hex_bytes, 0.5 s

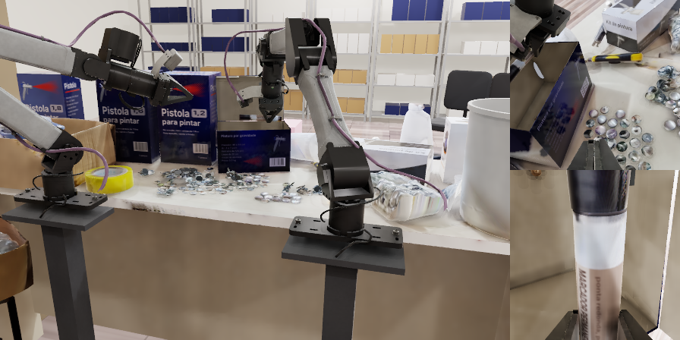R 42 238 1292, -4 87 50, -3 -50 87, 18. L -167 144 1063, 86 32 40, 35 19 -92, 0. Camera 392, 0 30 95, 100 0 0

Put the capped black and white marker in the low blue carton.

7F76F0AD2887806814DC680C7F780180480D800FFF
